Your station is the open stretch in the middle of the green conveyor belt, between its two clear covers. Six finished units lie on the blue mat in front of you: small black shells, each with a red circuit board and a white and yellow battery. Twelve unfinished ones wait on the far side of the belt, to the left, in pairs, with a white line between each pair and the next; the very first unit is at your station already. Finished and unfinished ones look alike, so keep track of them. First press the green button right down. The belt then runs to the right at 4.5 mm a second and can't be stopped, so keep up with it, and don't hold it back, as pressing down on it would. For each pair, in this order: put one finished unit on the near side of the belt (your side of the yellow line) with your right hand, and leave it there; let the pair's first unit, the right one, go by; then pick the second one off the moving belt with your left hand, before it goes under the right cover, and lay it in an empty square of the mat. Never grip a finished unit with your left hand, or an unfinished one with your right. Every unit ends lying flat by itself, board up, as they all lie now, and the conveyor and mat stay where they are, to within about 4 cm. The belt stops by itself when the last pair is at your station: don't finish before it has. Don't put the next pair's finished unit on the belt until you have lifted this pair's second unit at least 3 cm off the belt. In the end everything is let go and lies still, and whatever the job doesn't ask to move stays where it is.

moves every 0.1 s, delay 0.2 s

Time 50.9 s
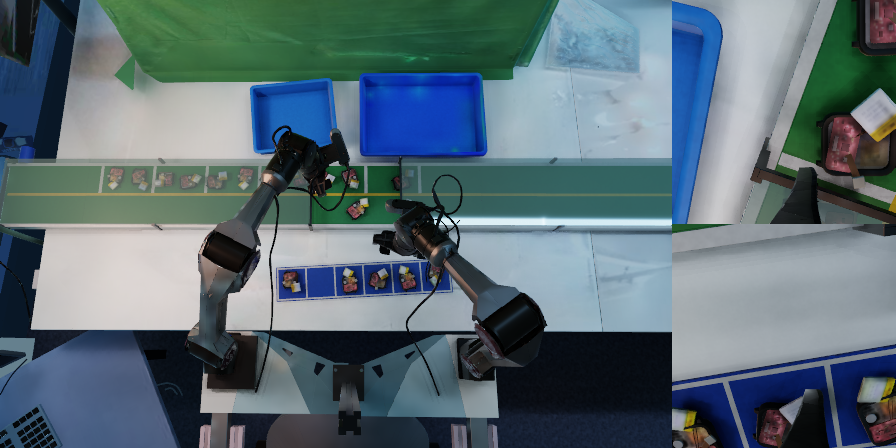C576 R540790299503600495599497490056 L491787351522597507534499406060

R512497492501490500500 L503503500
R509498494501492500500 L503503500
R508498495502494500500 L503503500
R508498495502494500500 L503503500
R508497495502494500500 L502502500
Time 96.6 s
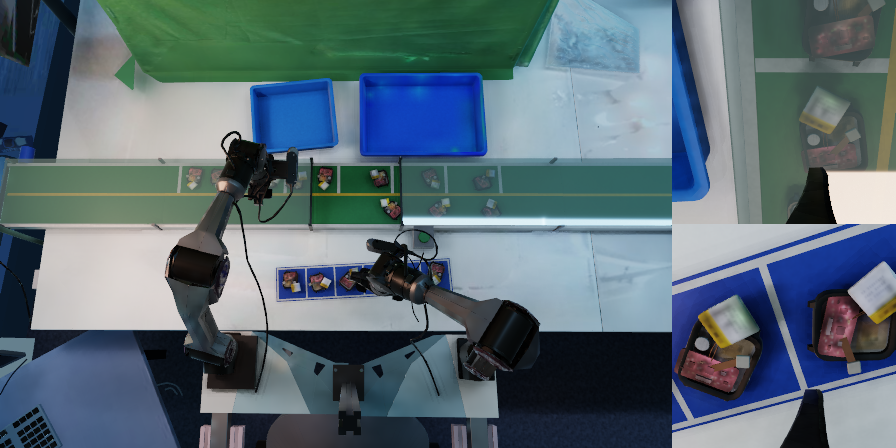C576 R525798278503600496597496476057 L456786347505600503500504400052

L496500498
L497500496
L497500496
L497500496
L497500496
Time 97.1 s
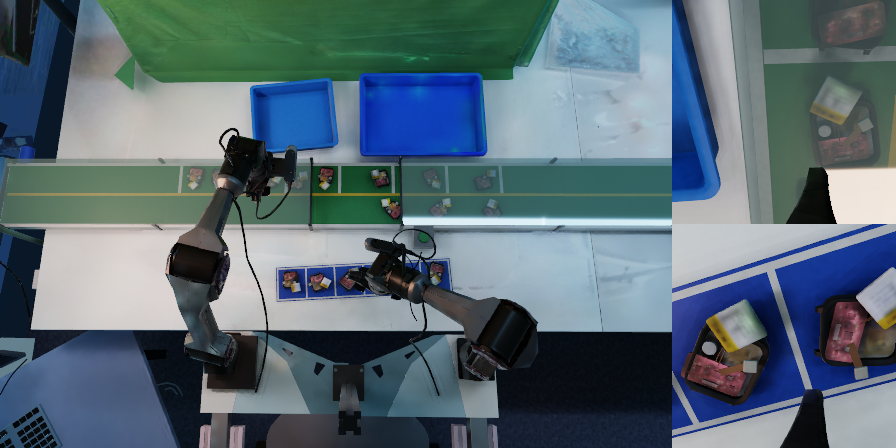C576 R525798279504600496597496476057 L455786347505600503498503400052

L498500497
L499500498
hold
hold
hold
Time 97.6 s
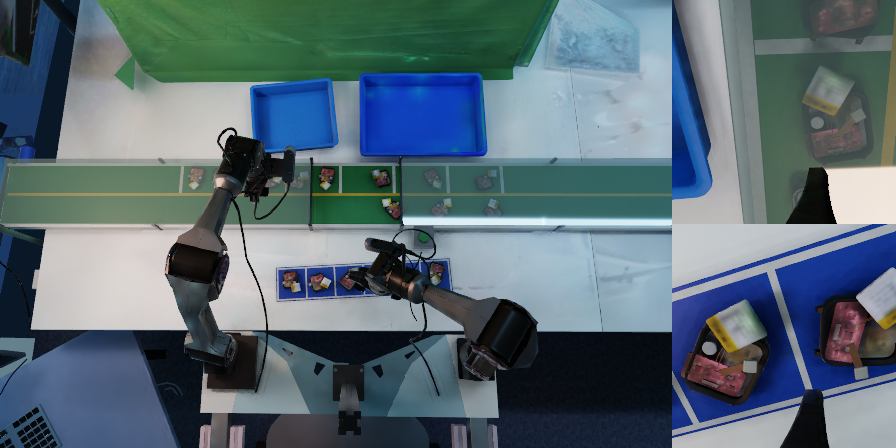C576 R525798279504600496597496476057 L455786347505600501498501400052

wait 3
R501509509
R501518518499501500500
R501523517
R501523511
R500518504
R502514501
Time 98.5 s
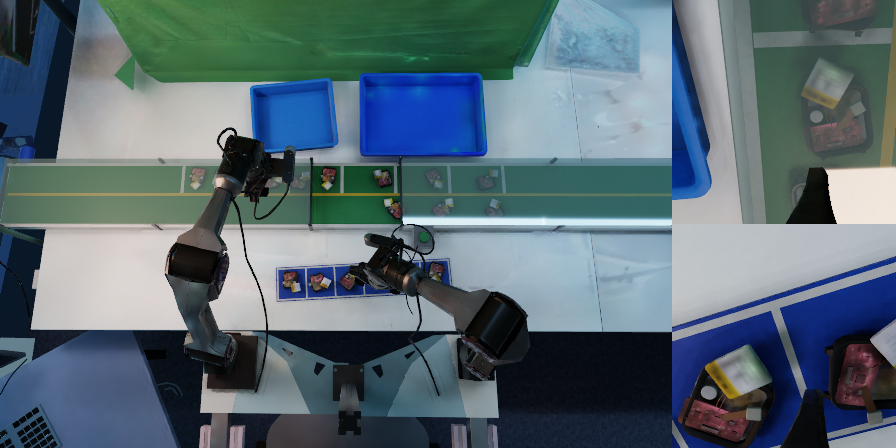C576 R524805284503600497597496476057 L455786347505600501498501400052

R505511499
R506508498
R506506498
R505504498
R505503497
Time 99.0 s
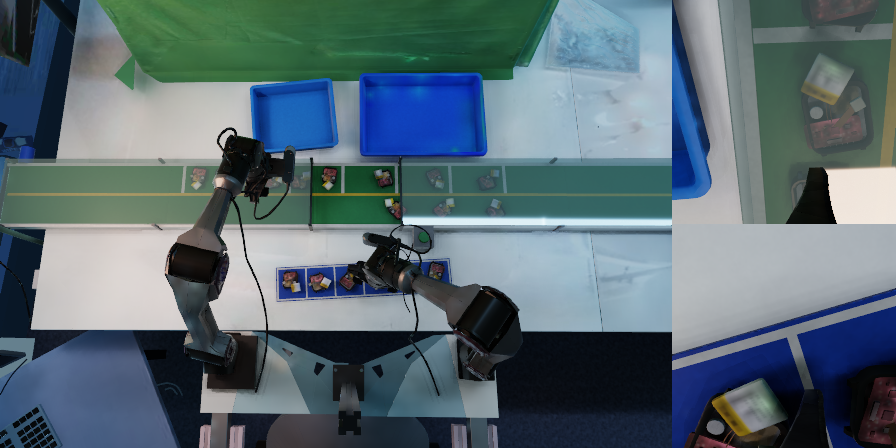C576 R524807284503600497597497476057 L455786347505600501498501400052

R505503497
R505503498499501499460
R504502498499500499460
R503501499499500500466
R502501499500500500468
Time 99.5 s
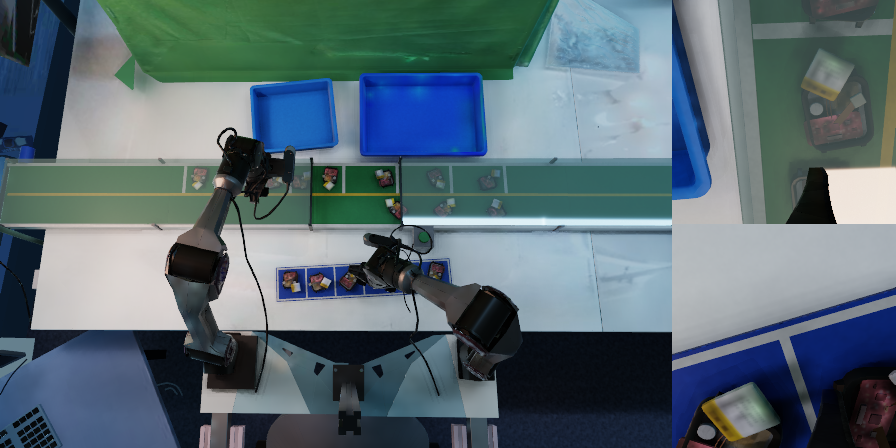C576 R525808284503600496597496476042 L455786347505600501498501400052

R502501499500500500468
R502500499500500500468
R502491499
R502481499
R501474499
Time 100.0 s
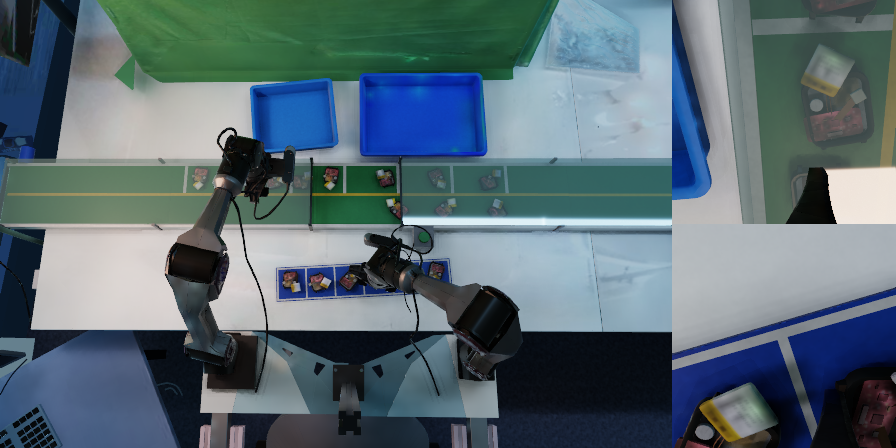C576 R525807284503600496597496476042 L455786347505600501498501400052

R499470500
R496476502
R495484503
R495489503
R495491503
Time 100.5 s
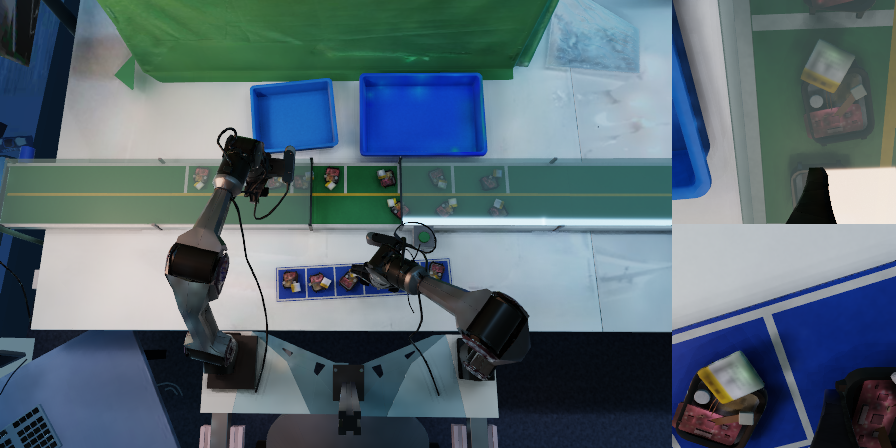C576 R526802283504600495597495476042 L455786347505600501498501400052

R495491503
R495491503
R496492502
R498495501
R499498500
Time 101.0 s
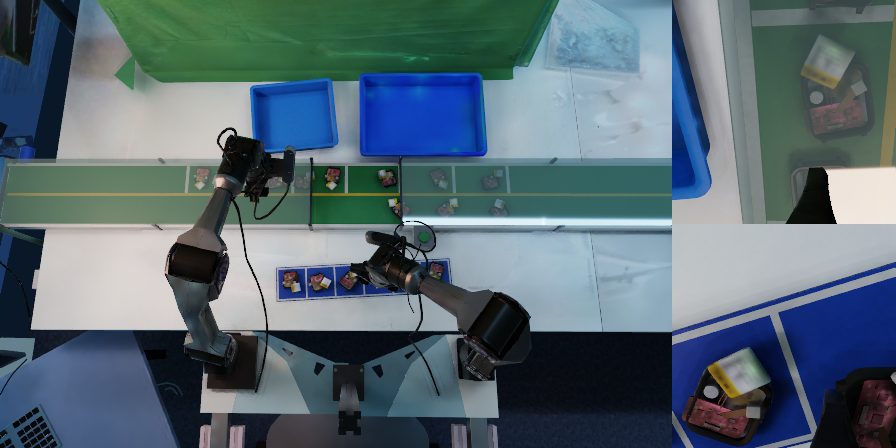C576 R525800284503600496597496476042 L455786347505600501498501400052

hold
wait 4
R496491509
R493483518
R488474532501500501490
R486472542
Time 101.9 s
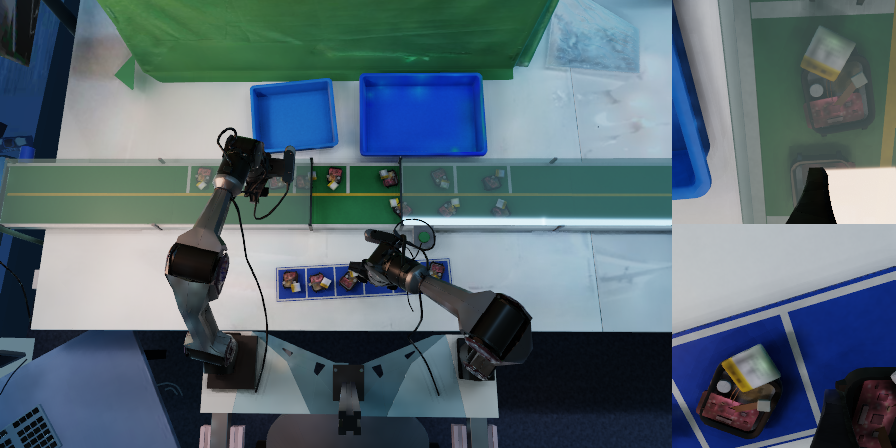C576 R523796286502600497597497476042 L455786347505600501498501400052

R485483544500500501490
R486494542501500501490
R487502538
R487505538501500501490
R486505540
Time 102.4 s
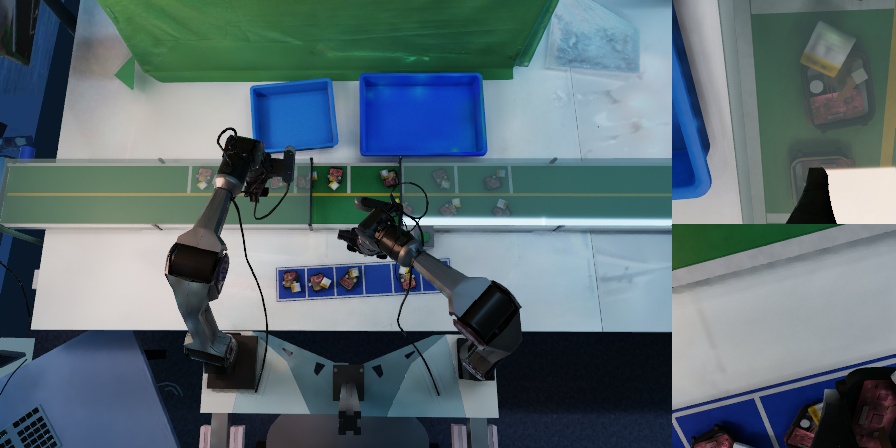C576 R516788304498600501597502475042 L455786347505600501498501400052

R486505540501500501490
R486507540501500501490
R487509538501499501490
R489510534501499501490
R494509522
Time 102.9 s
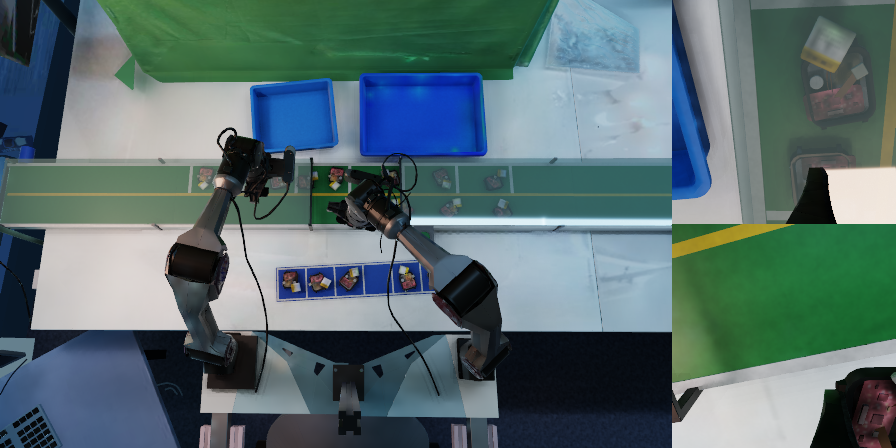C576 R510789321496600504597505475042 L455786347505600501498501400052

R497515512499500499490
R499520506497500497490
R499523505497500497490
R500520504497500498490
R501517503498500498490
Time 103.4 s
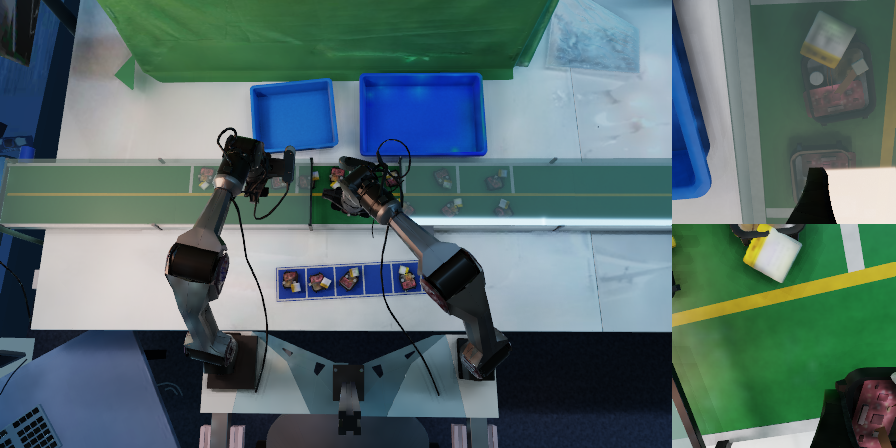C576 R508793327496600503597505476042 L455786347505600501498501400052

R501514503
R501514502498500499490
R500512502
R501512502
R500512502499500499490
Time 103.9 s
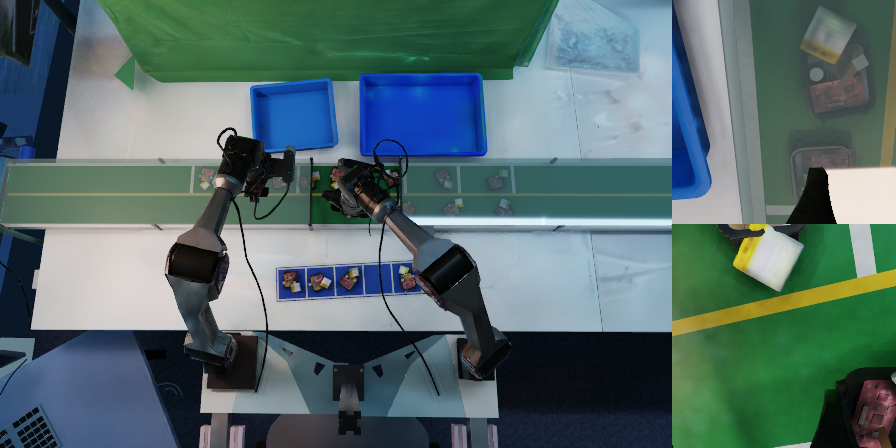C576 R508797327498600500597502476042 L455786347505600501498501400052

R500511502
R501511502
R501509502499500499522
R501507502500500499522
R501507502500500499518
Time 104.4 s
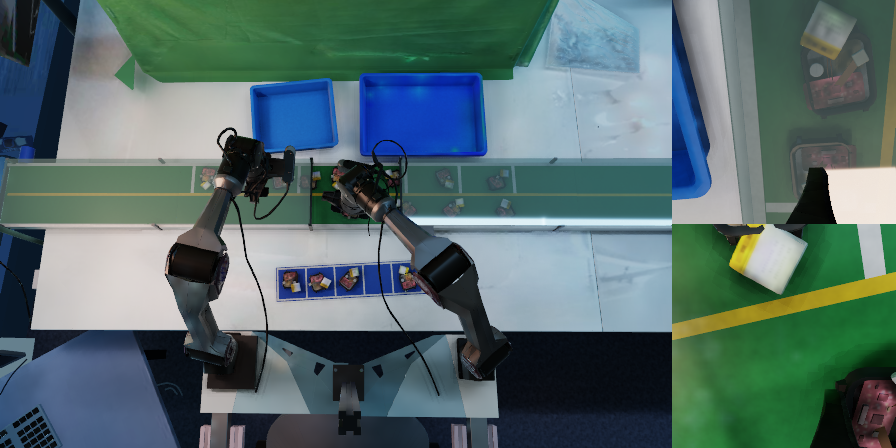C576 R508799326499600499597501476044 L455786347505600501498501400052

R501507502
R502507502
R501506502
R501505502
R501504502
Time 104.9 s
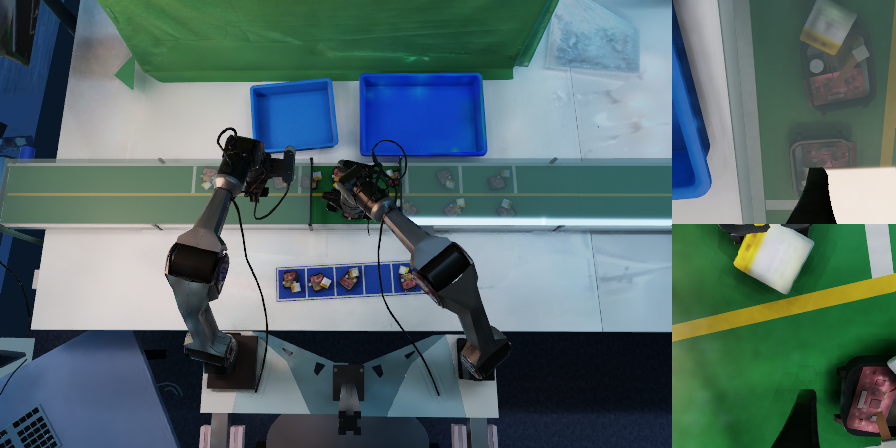C576 R508799326499600499597500476062 L455786347505600501498501400052

R501502502
hold
hold
hold
R502486499501500501500
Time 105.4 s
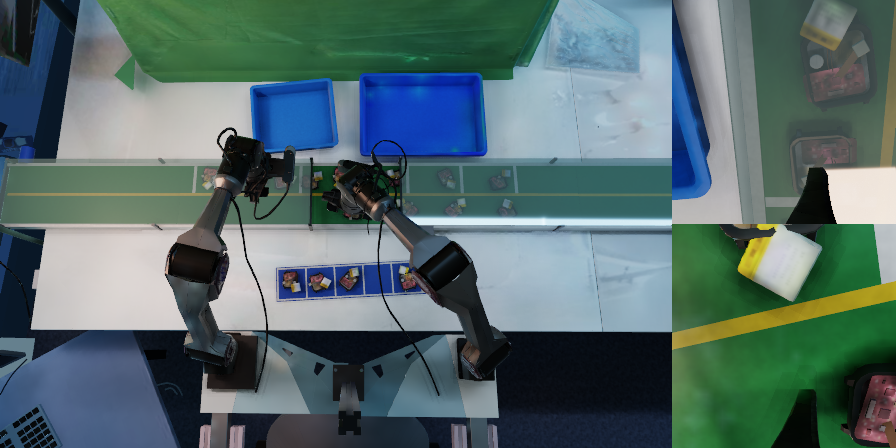C576 R508800327499600499597501475062 L455786347505600501498501400052

R503471498503500503500
R516467493503496502500
R528468487502491500500
R537475483500488498500
R528484487500491498500
R529490486499491498500 L510500501501500498500
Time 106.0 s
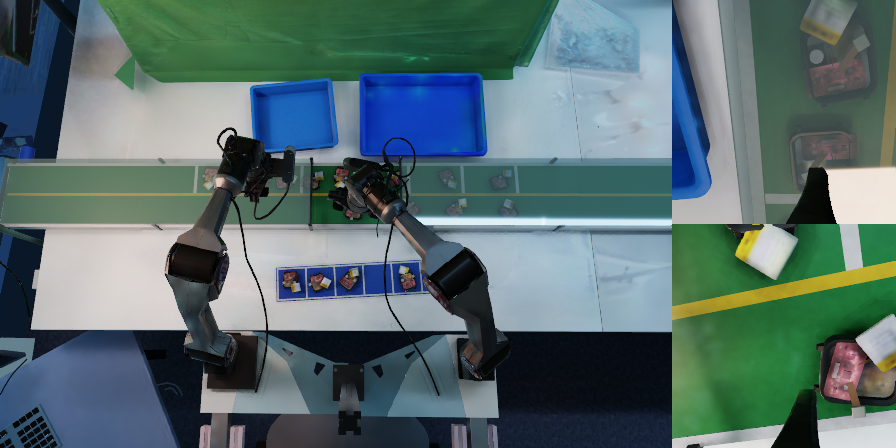C576 R516791325497600502599503483062 L455786347505600501498501400052

R533493483499492498500 L519501502501500496500
R540495481499491498500 L526501504501500495500
R531495486500493499500 L524501504501500496500
R530495487501493500500 L532501505501500495500
R532496485501493500500 L539502506501500493500
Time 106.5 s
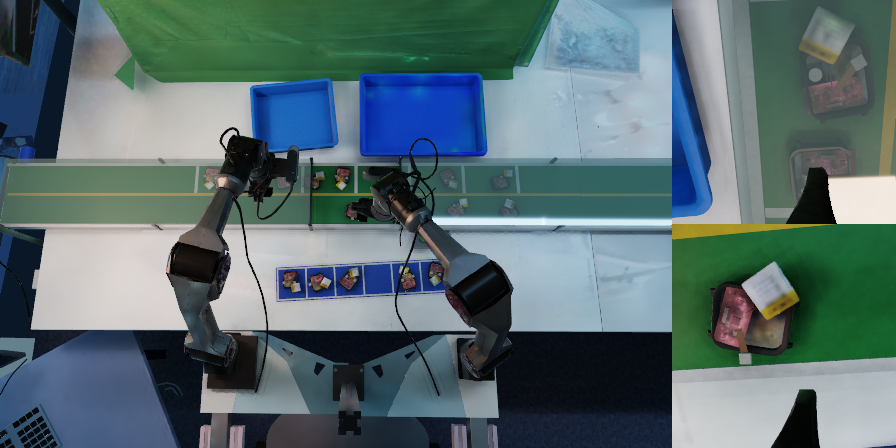C576 R529789319501600499600499493062 L459786347509600500498501400052

R538497483501492499500 L547502507501500492500
R530498487500494500500 L538502506501500493500
R530498487500493500495 L538501506501500493500
R533498485500493500495 L540501507501499493500
R537498482500492499500 L546501507500499492500
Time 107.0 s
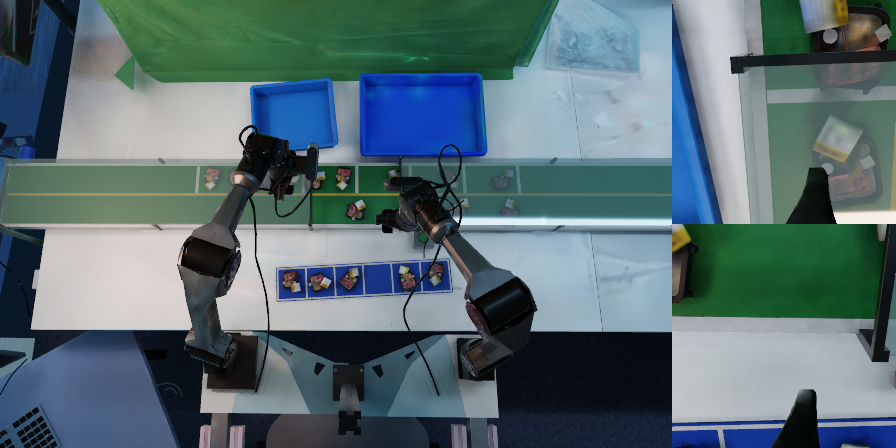C576 R545789313502600499600498503059 L474786349518598500497501400052

R529498486500494500500 L538501505500500493500
R529499486500494500500 L531501503500500494500
R532499485501493500500 L526501503500500495500
R537499482500492500500 L527501503499499495500
R529499486500494500500 L522501502499499496500
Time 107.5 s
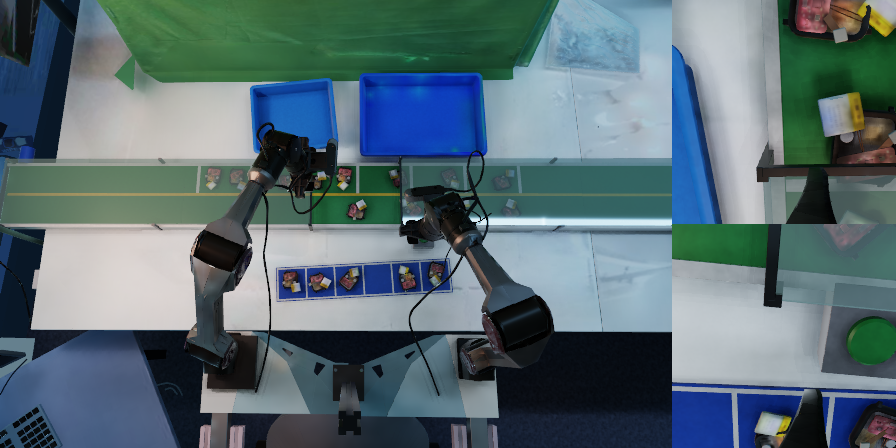C576 R557789307503600498599497511058 L486787350525597500497501400052

R529499486500494500500 L515500500
R528499486500494500500 L509500499
R528499486500494500500 L506500499
R524499488500494500500 L505500499
R518499490500495501500 L505500499
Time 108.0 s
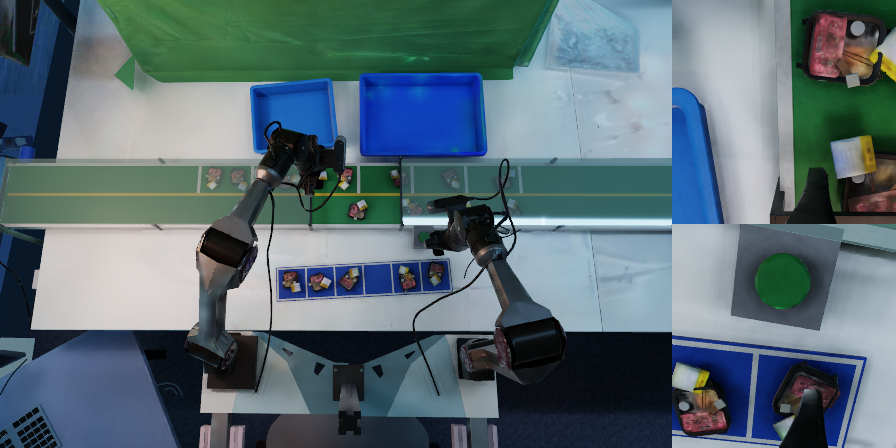C576 R572789301504600497598497520058 L490787352528596501498501400052

R514499492500496501495 L505500498
R512499493500497501495 L504500498
R509499493 L502500499
R508499494
R507499494500498501500
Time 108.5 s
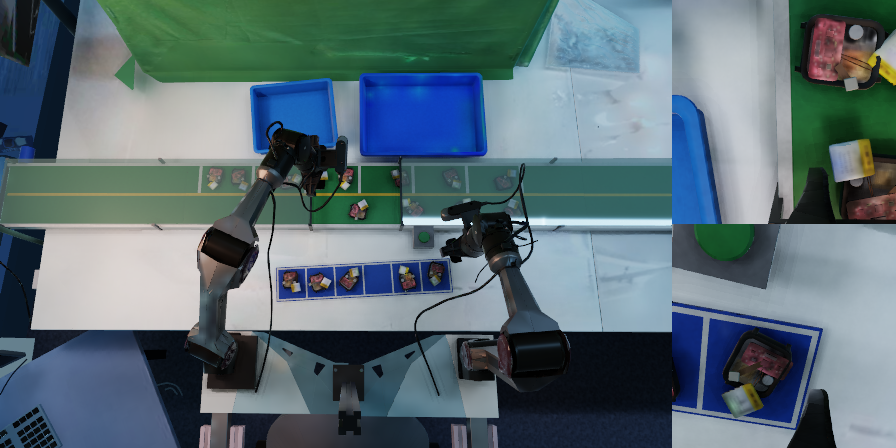C576 R578789299504600497597497525054 L491787351528596500498501400052

R506499494
R506499494
R504499495
R501499496
R499499497
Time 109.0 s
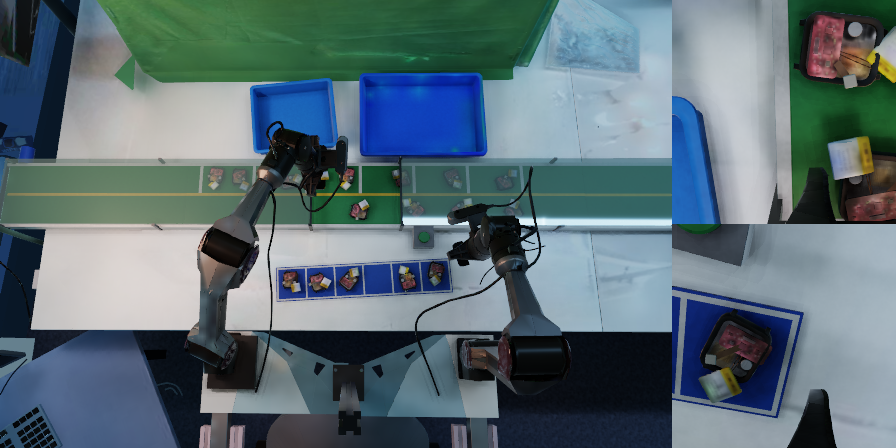C576 R582790297504600496596497526054 L491787351528596500498501400052

R498499498
R498498498
R498498498
R498499498
R498500499
R499500499
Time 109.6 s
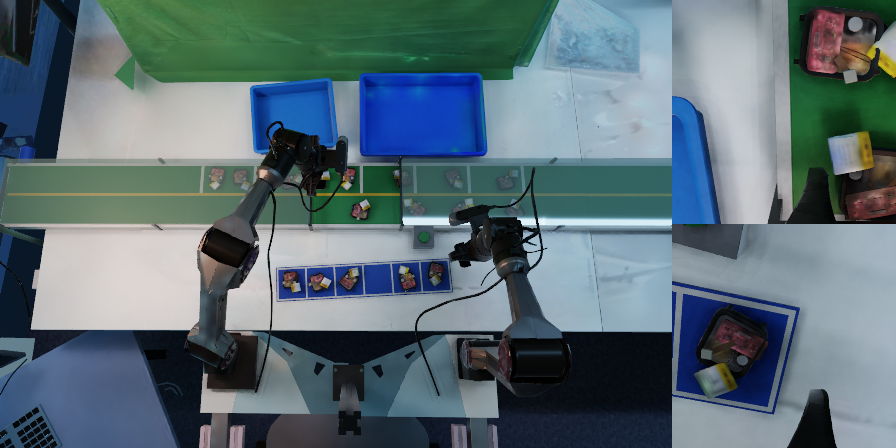C576 R582789297504600497596497527054 L491787351528596500498501400052

hold
hold
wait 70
L506511499498501501500
L511521498496502501500
L512526497496502502500
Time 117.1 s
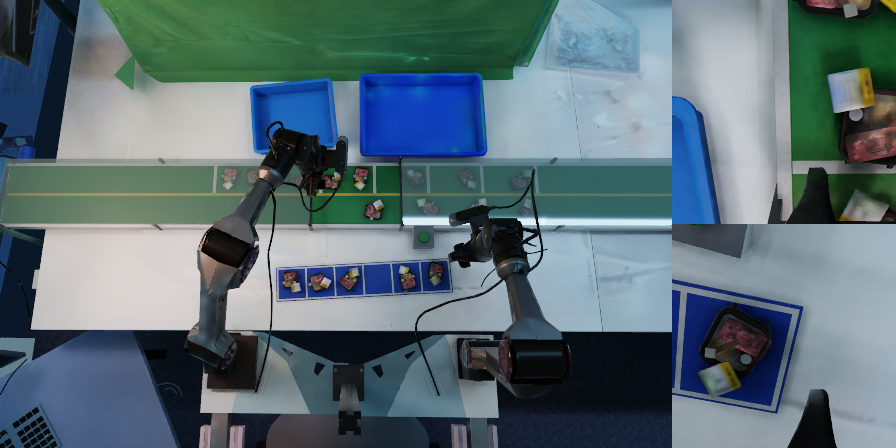C576 R582789297503600497596498526054 L492788351528596500498501400052

L510525497496502502500
L508517498
L506511500
L505506500
L505504500
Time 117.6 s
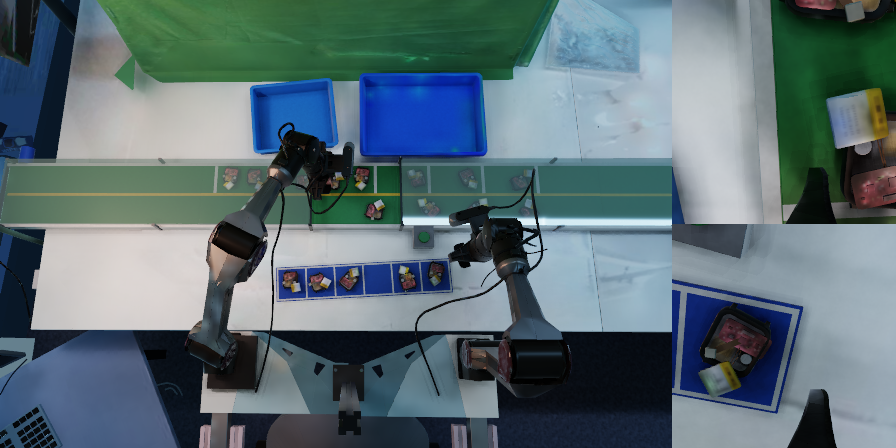C576 R582789297503600497596498526054 L494797350525596494496494400052

L505503501
L505502501
L504502501
L504500501
L504500501500499500460
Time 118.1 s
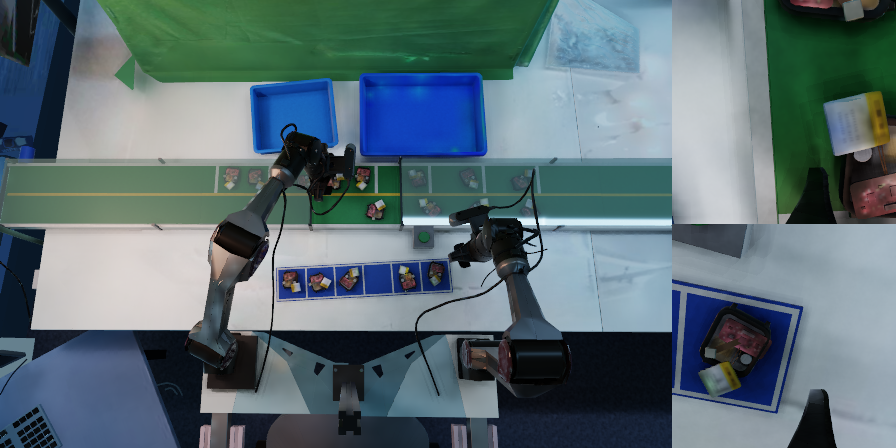C576 R582789297503600497596498526054 L495798350525597493495494400052

L505500501500499500460
L504500501500500500471
L503500500500500500474
L502500500500500500474
L502500499500500500474
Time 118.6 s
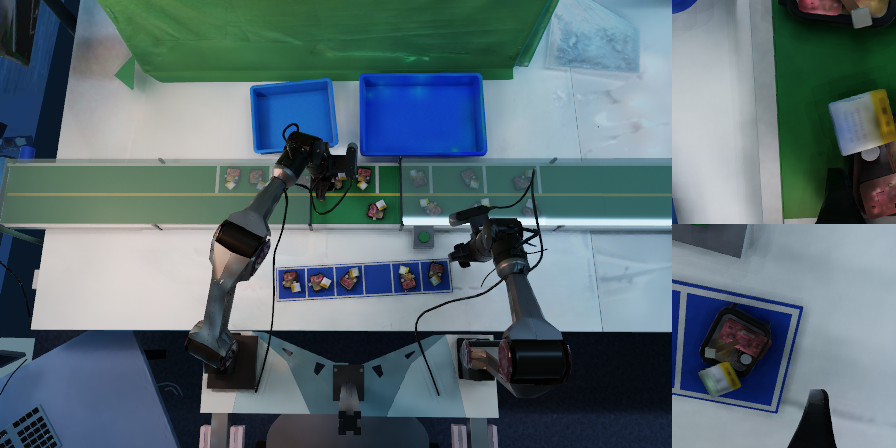C576 R582789297503600497596498526054 L496798350526596494496495400036

L502487499502500499490
L501475500504500498490
L501466500505499497490
L501461500506499496490
L500471499504500497490
L500483498
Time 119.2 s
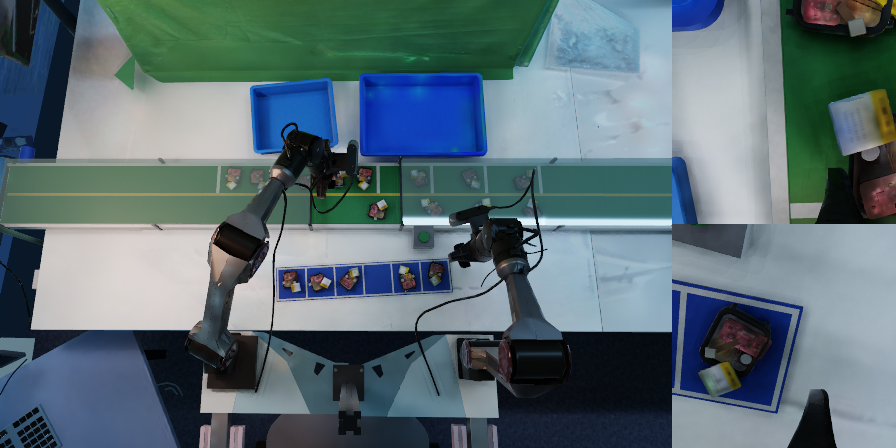C576 R582789297503600497596498526054 L497790351529596499496500400036

L499492497
L499494497
L499494498
L499494498
L499495498
L499497499
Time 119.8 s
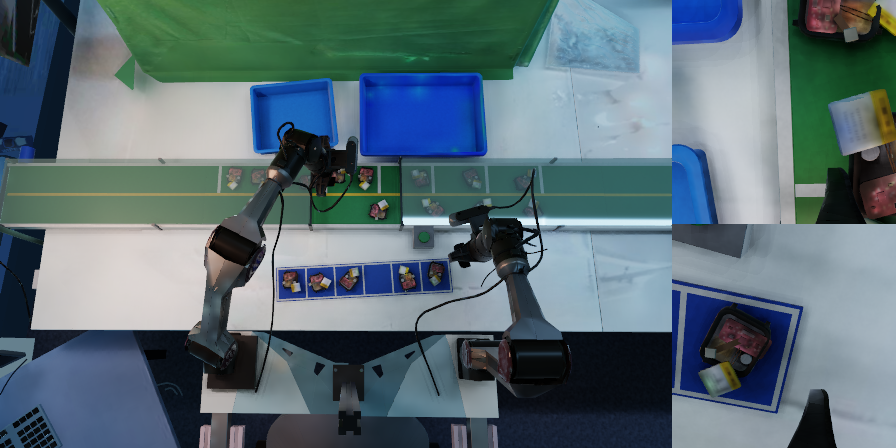C576 R582789297503600497596498526054 L497787351530595500496501400036

L499499499
hold
hold
hold
hold
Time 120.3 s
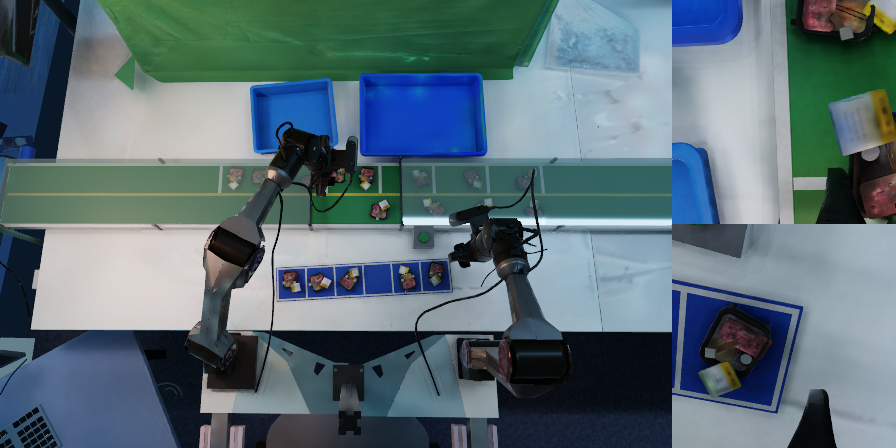C576 R582789297503600497596498526054 L497786351530595500496501400036

hold
L505500486500498501490
L512500473499497501490
L517499463499497501490
L521499463500497501490
L520499463501496501490
L514500476501497501490
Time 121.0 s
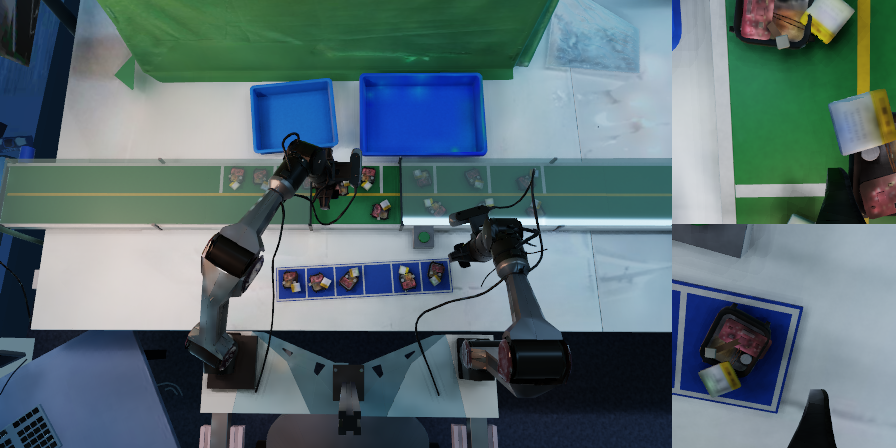C576 R582789297503600497596498526054 L501786339528596497498497400036

L514500475501497501490
L515500472501497501490
L518500466501496501490
L515499475501497500490
L515499475501497500490
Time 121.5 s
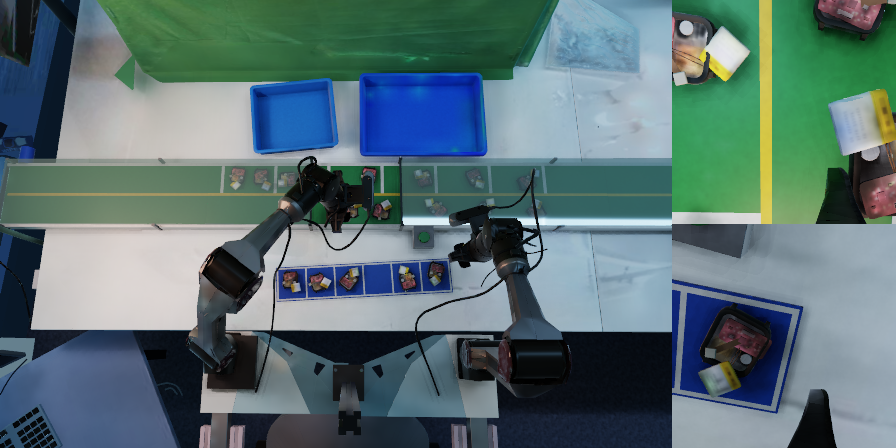C576 R582789297503600497596498526054 L507786325526596496502496400036

L515500472501497500490
L518500466501496501490
L515500474502497500490
L515503474502497500490
L516506472501497500490
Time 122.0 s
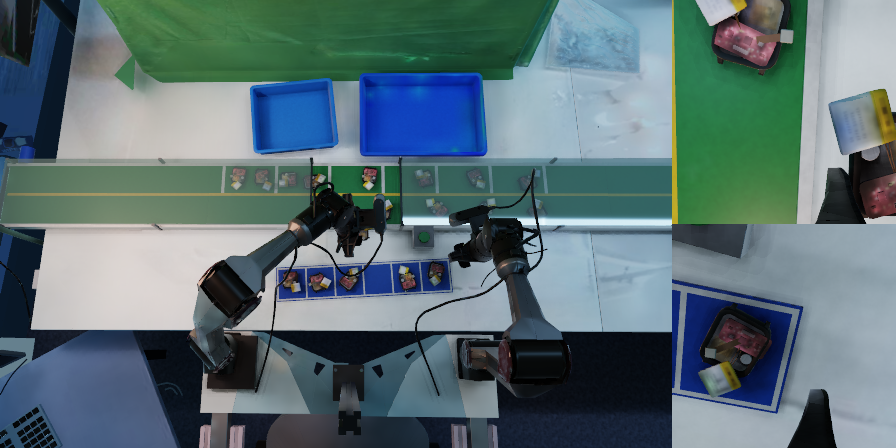C576 R582789297503600497596498526054 L513786310525597496506495400036

L518509467501496500490
L515507475501497500490
L515509476502497500490
L516511474502497500490
L518514469501497500490
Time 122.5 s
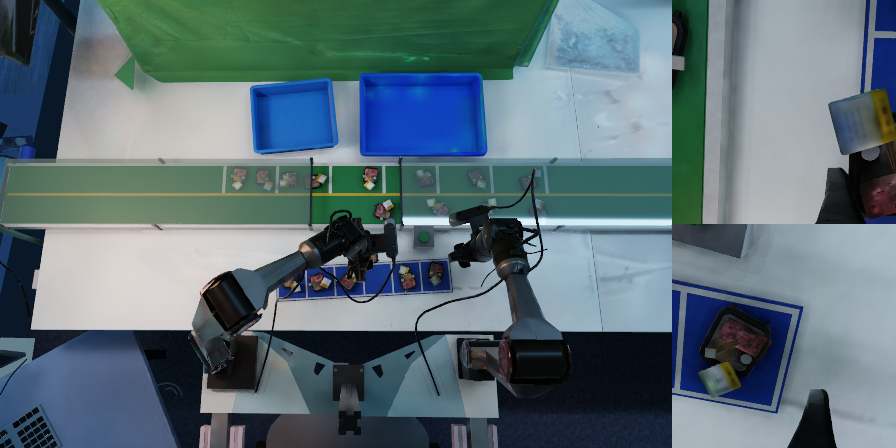C576 R582789297503600497596498526054 L518789298524597496510494401036

L514511477
L511515485
L508520491
L508523493502499499490
L507522494
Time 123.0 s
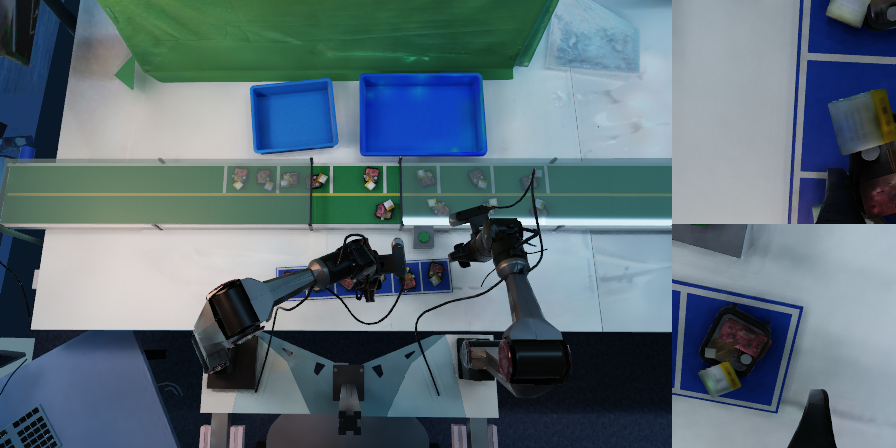C576 R582789297503600497596498526054 L521793289524597497512494401036

L505520498
L504517500
L503516502
L503515502
L502512501
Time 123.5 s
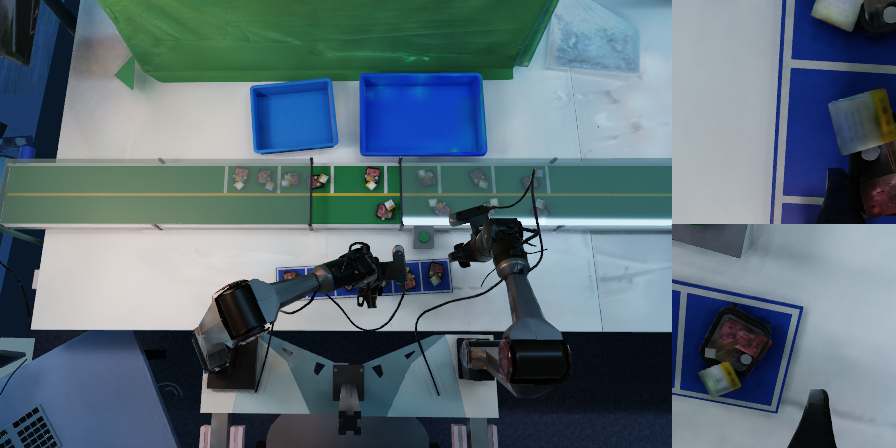C576 R582789297503600497596498526054 L522799287525597497513494401036

L502512501
L502513501
L503513501
L503512501
L502509501501500500516
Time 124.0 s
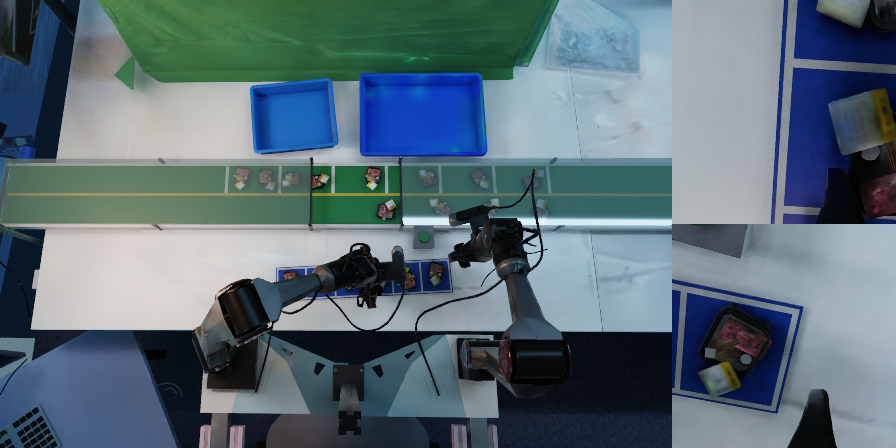C576 R582789297503600497596498526054 L522802287525597498513494401036

L502507501501500500516
L502507501501500501513
L502506501
L502506501
L503504501
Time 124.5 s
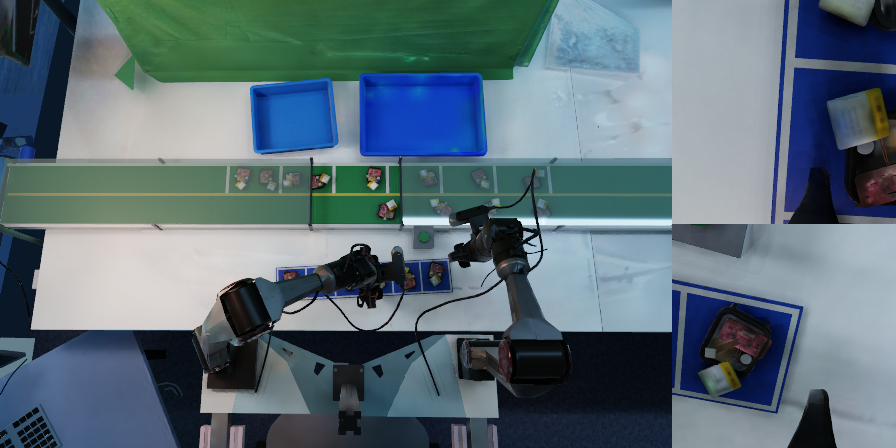C576 R582789297503600497596498526054 L522803287524597498514494401051

L503502502
L502500501
L502499502
L502499501
L502499501
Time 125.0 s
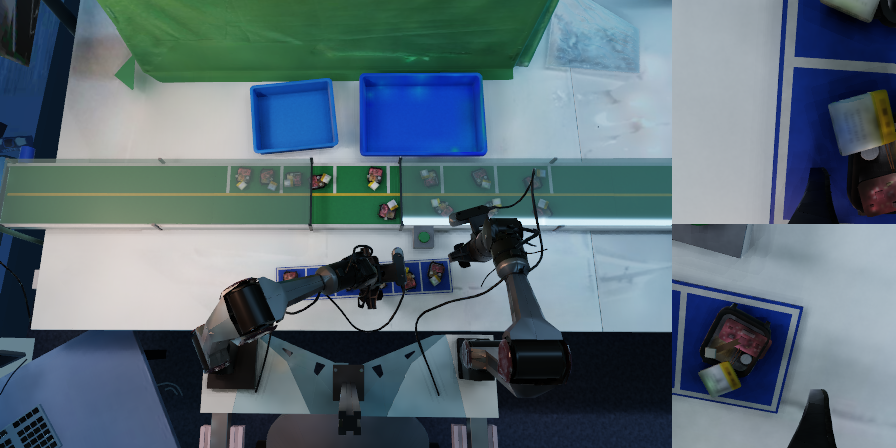C576 R582789297503600497596498526054 L522804287524597498513495401051

hold
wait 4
L496487500
L493474500
L485465507500500502500
L479460515500500503500
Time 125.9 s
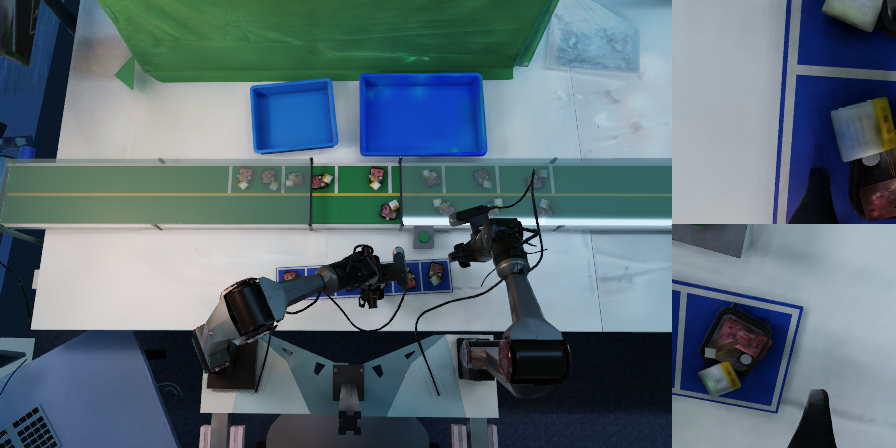C576 R582789297503600497596498526054 L523802287524597499513495401051

L475462521501500505500
R493502497 L470469525501500505500
R486503494 L466475527501501505500
R481505492 L464479528501501504500
R474506490 L463485529501501503500
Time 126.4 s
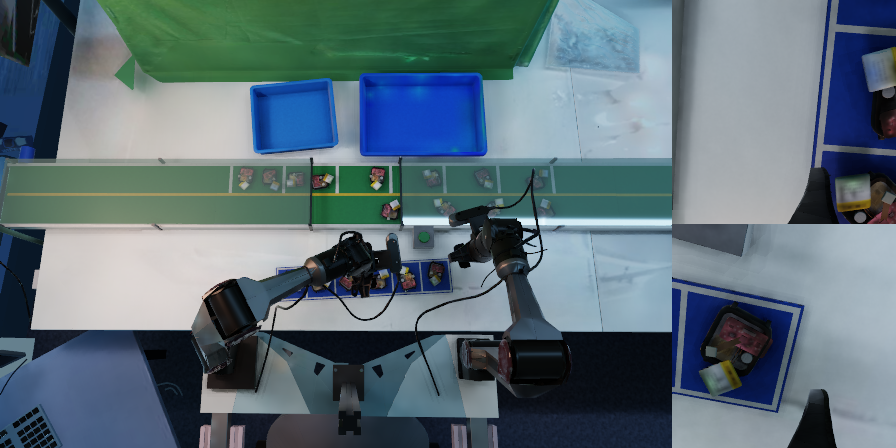C576 R580790295503600496596498527054 L513789296519598499515496401051

R469507488 L462490529502501503500
R466508486 L461493529502501503500
R465509486 L459496527501501503500
R464509486 L458498526500501503500
R464509486 L458498525500501503500
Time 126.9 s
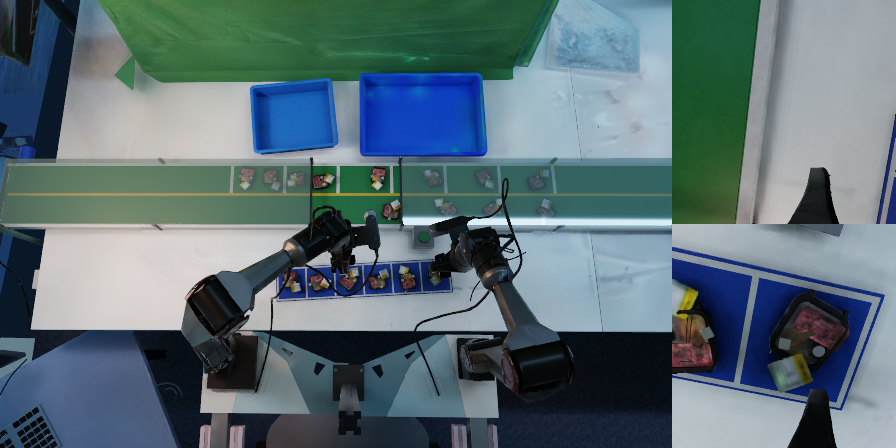C576 R567793289503600496596498527054 L500786309517599502515500401051

R465508486 L459498525500501504500
R467509486 L459498524500501504500
R468510486501500499500 L459498524500502503500
R474510489 L460497526500502503500
R479509492 L460496526500501503500
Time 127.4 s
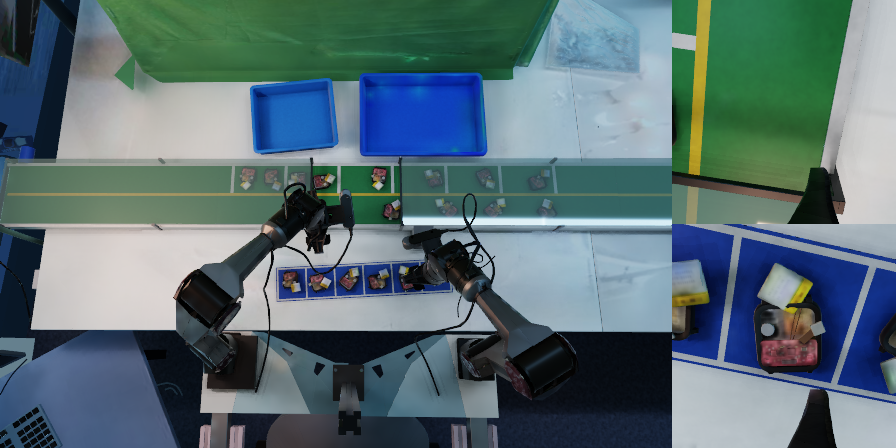C576 R553795283503600497596498527053 L486786321513599503515501401051

R483508493 L461497527500501503500
R489506496 L461500526499501503500
R494504499 L461501526498501503500
R497503501 L461501525498501504500
R498503502 L462500524498501503500
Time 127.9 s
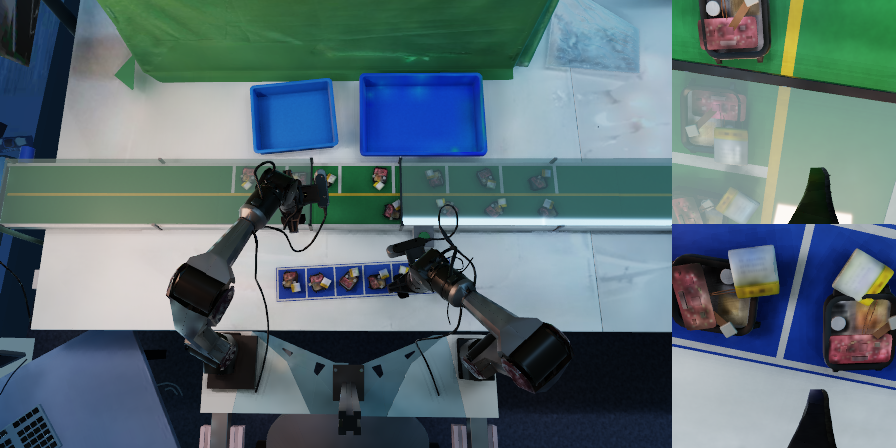C576 R548797281503600497596498526053 L473785332511599505515503401051

R499502502 L466500521498501503500
R499501502 L471500517498501502500
L476501512497502502500
L481501508497502502500
L484501506497501502500
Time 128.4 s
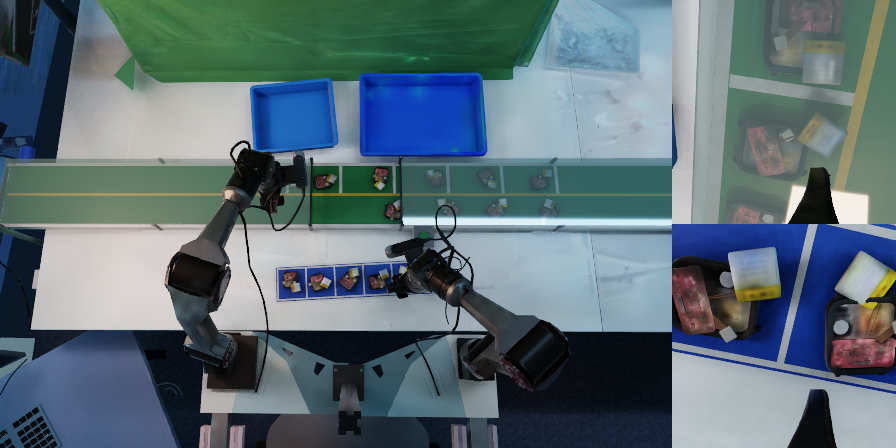C576 R548798281504600497596496527053 L461785342508600504515503401051

L486500504
L487500504
L488500503
L488500503
L488501502
